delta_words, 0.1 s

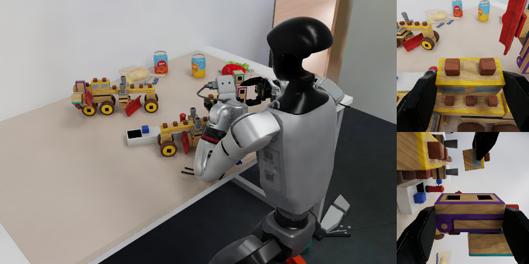R 141 613 1185, -92 -1 -40, 1 -100 1, 63. L 50 590 1099, -29 28 92, 96 4 29, 63. Camera 754, 0 54 84, 100 1 0

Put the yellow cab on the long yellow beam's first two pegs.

R right 0 tipaway 0 close 14 L right 14 down 17 away 2 tipnear 7 cw 3 tipright 5 close 14
